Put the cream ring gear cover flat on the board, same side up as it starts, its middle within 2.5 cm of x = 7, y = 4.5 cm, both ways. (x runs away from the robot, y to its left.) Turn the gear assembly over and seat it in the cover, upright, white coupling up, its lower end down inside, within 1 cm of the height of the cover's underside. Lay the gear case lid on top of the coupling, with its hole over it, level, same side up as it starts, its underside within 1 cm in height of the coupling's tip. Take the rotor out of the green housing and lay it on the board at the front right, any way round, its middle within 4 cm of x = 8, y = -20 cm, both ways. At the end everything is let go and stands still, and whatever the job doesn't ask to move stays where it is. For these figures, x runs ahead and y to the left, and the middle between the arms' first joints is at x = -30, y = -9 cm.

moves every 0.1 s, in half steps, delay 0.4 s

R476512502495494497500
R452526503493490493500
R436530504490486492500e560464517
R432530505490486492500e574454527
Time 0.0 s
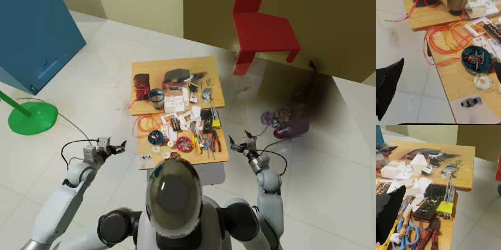C562 R566740362467524591594500534092e590753208 L406745353519560578598497479093e363700207

R431534503490484490500
R429536501488484490500
R432532505490486490500e563464555
R432528505490484492500e571454562
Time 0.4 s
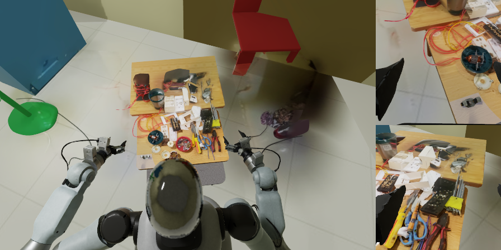C562 R558745363463531588592498540092e597749211 L406745353519560578598497479093e363700207

R431534501490484490500
R436534504490486490500
R434532504490486492500e548464585
R436532508490486492500e550456592
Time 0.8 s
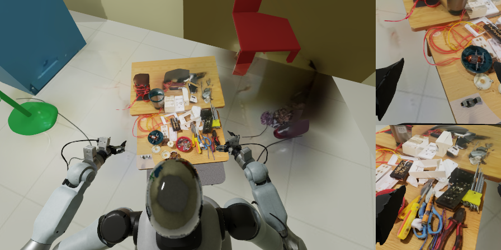C562 R544752363457540581587496549092e609743221 L406745353519560578598497479093e363700207

R438538504490484488500
R440536505490486490500
R438532507490486492500e524462605
R438534507490486490500e524448616
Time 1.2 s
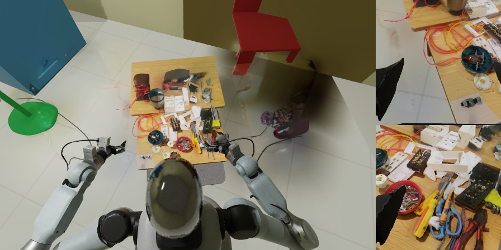C562 R530759364452549573581495558092e618737237 L406745353519560578598497479093e363700207

R442534507490486488500
R440534505490486490500
R441534509492486489500
R438534507490486490500e482456611
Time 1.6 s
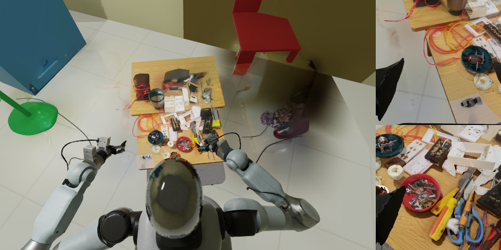C562 R517766365448557563574495567092e623732257 L406745353519560578598497479093e363700207

R439534509490486490500e476456608
R441532511492486489500
R441534511492486489500
R441534509490486490500e453460596
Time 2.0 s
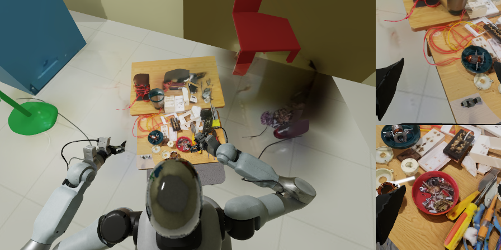C562 R504773365446566553567496574092e622725278 L406745353519560578598497479093e363700207

R441534511490488490500e446456593
R448530514494488489500
R469520510497492493500
R475516507495494495500e469474540
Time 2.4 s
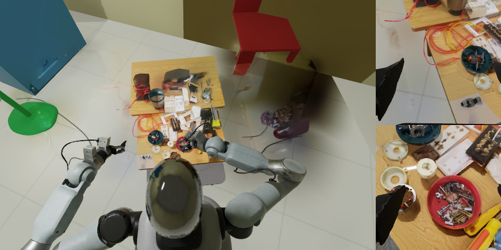C562 R489781366446574540557498582092e614718300 L406745353519560578598497479093e363700207

R472518505495494495500e465468543
R471514507497494494500
R478514504497496496500
R482510503497496496500
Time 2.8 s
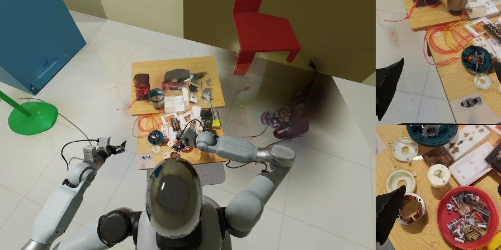C562 R481786367447578532552499586092e605713313 L406745353519560578598497479093e363700207

R486510503e477460527
R487506505498498498500e477448529
R493508507499496496500
R491508506
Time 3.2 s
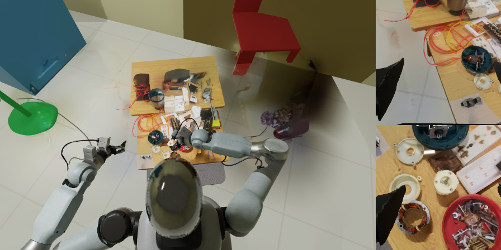C562 R476788367448580529549500587092e600710319 L406745353519560578598497479093e363700207

R490508502498498498500e477468521
R494504501e483468515
R501500506
hold
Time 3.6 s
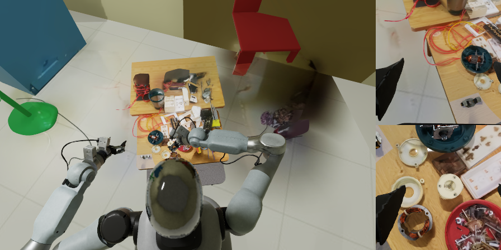C562 R473789368449581527547501588092e596704323 L406745353519560578598497479093e363700207

hold
hold
hold
hold
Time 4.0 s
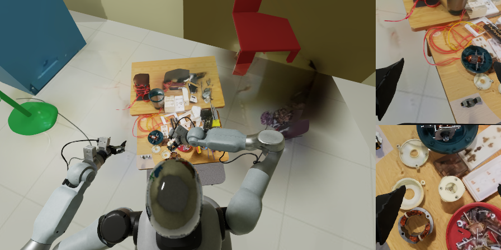C562 R472790368449582526546501589092e593700325 L406745353519560578598497479093e363700207

R497528507500500498464
R494550509500500498464
R497558507500500500472
R499546506500500500490e476488515
R501530504e477472517
R501520506
R501522504
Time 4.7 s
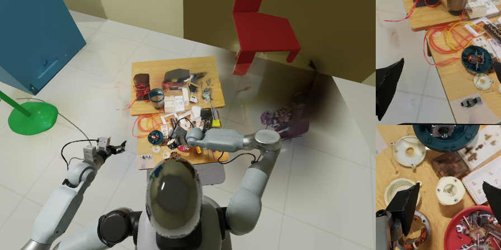C562 R471797370449582526546500589058e591701327 L406745353519560578598497479093e363700207

R500524500
R502522498e485488509
R502518498e483482509
R502514502
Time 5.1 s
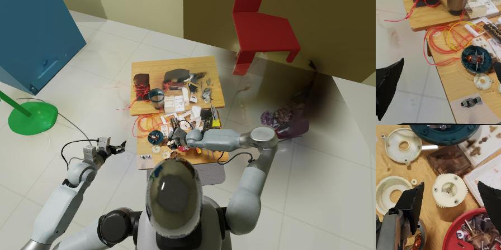C562 R471802370449582526546500589057e588700329 L406745353519560578598497479093e363700207

R500514502
R500514500
R500510498
R500506498e494494503
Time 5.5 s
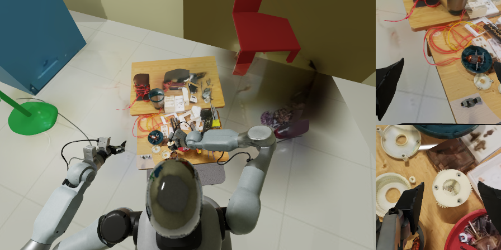C562 R471805370449582526546501589057e585699330 L406745353519560578598497479093e363700207

Re494492503
hold
hold
hold
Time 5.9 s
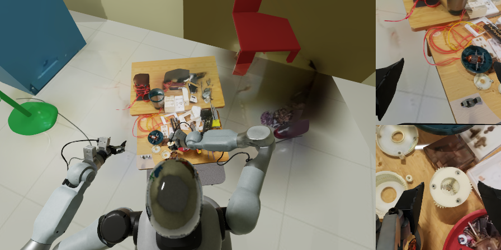C562 R471807371449582526546501589057e585699330 L406745353519560578598497479093e363700207

hold
R500498500500500500492
R500498500500500500492
R500498500500500500484
R500500500500500500484
R500500500500500500484
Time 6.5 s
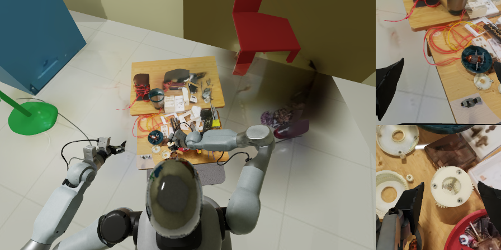C562 R471808370449582526546501589055e584699331 L406745353519560578598497479093e363700207

R500500500500500500484
R500500500500500500484
R500500500500500500492
R500500500500500500492
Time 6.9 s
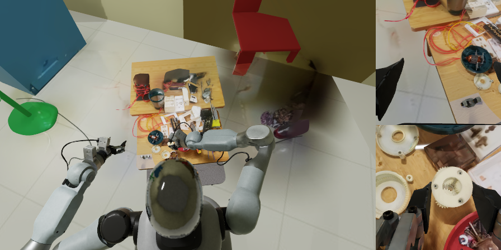C562 R471808370449582526546501589040e584698331 L406745353519560578598497479093e363700207

R502472498498500502492
R502444498
R506430499493506516490
R511430494487510527490 Le496470503
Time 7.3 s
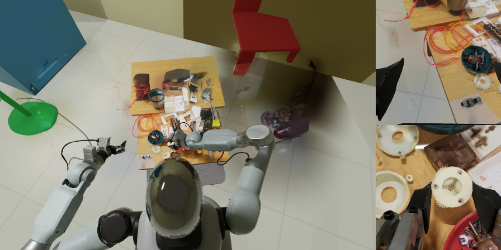C562 R471808370449582526546501589040e584698330 L406745353519560578598497479093e363700207

R526450495483512530490 L519516505e487462519
R519458494484512532490 L540536507498502502500
R519472494487512527490 L560544505496504501500
R517478493488510523490 L560546505496504501500
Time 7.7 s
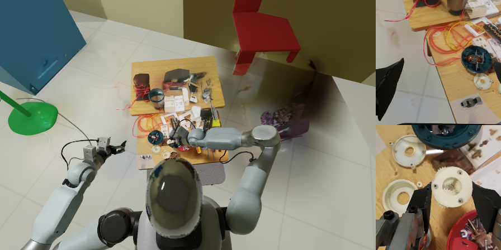C562 R471797369444579523548509587040e590695328 L406745353519559578598497479093e363699208

R513478492488508521490 L560546505496506501500
R513480493490508520490 L558548503492508501500
R513480493488508523490 L560548503493508503500
R515480493488508521490 L556544504493508503500
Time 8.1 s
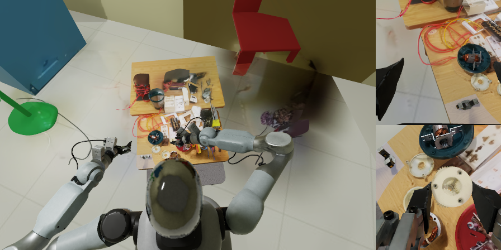C562 R476789368429567520551530580040e602696319 L414753356518560578598499478093e358694217

R518480499490508520490 L557548498489512504500
R516478499488510523490e528524466 L555548500487514507500
R518484499489510518490e524524467 L549546499485514507500
R520478496488510523490 L550546497483516509500
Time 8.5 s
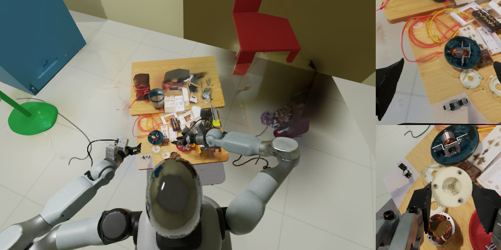C562 R477784367421558519550543575040e608699313 L425761357520564574596501473093e355693230

R519470494483512530490 L552550494480520514500
R516486497489508516490 L534530496487512507500
R516486499491508516490 L526522499489512506500
R518470497487510527490 L536532495482520512500
